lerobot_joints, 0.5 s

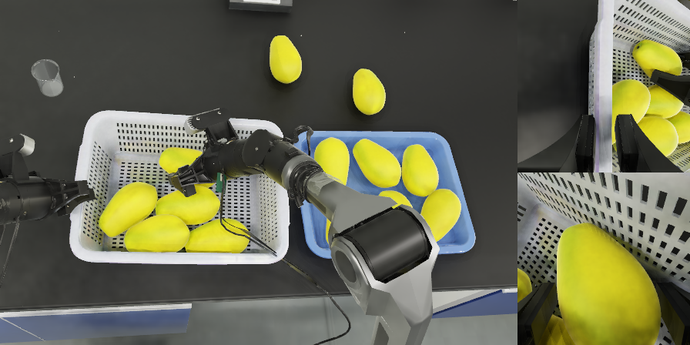R joints 25 118 -70 45 29 -40, 381 -38 43, 28 48 -83, 54 -80 -27, 72. L joints -7 87 -40 -59 35 34, 302 150 105, 39 -54 -75, -3 -82 57, 15. Camera -3 -1 859, 42 -17 -89, -6 -99 16
{"right_j1.pos": 24.8, "right_j2.pos": 117.8, "right_j3.pos": -70.4, "right_j4.pos": 44.7, "right_j5.pos": 28.6, "right_j6.pos": -40.1, "right_grip.pos": 74, "left_j1.pos": -6.5, "left_j2.pos": 86.9, "left_j3.pos": -39.9, "left_j4.pos": -59.3, "left_j5.pos": 34.8, "left_j6.pos": 33.6, "left_grip.pos": 15}

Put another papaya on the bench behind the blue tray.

{"right_j1.pos": 23.6, "right_j2.pos": 105.8, "right_j3.pos": -78.6, "right_j4.pos": 24.7, "right_j5.pos": 46.1, "right_j6.pos": -18.7, "right_grip.pos": 50, "left_j1.pos": -6.5, "left_j2.pos": 87.3, "left_j3.pos": -39.7, "left_j4.pos": -58.6, "left_j5.pos": 34.9, "left_j6.pos": 33.5, "left_grip.pos": 0}
